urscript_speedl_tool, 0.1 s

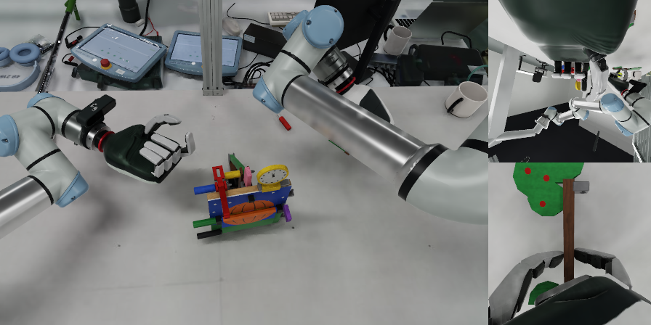R 364 716 532, 6 99 11, 75 2 -66, 14, tips 24 112 201, 29 139 202, 11 102 144, -14 105 142, -31 108 141. L -101 512 396, 64 -77 1, 62 51 -60, 24, tips -29 101 209, -31 139 211, -15 98 148, 10 103 143, 26 109 141. Camera 804, 4 85 52, 100 -4 0

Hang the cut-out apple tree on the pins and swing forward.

speedl(in_tool([-0.197, -0.204, -0.104, 0.26, -0.32, -0.04]), a=5) # right
rq_move(255) # right
set_thumb([0.000, 0.000, 0.000]) # right
set_index([0.000, 0.000, 0.000]) # right
set_middle([0.000, 0.000, 0.000]) # right
set_ring([0.000, 0.000, 0.000]) # right
set_little([0.000, 0.000, 0.000]) # right
speedl(in_tool([-0.038, -0.056, -0.059, 0.29, -0.10, 0.27]), a=5) # left
rq_move(174) # left
set_thumb([0.000, 0.000, 0.000]) # left
set_index([0.000, 0.000, 0.000]) # left
set_middle([0.000, 0.000, 0.000]) # left
set_ring([0.000, 0.000, 0.000]) # left
set_little([0.000, 0.000, 0.000]) # left
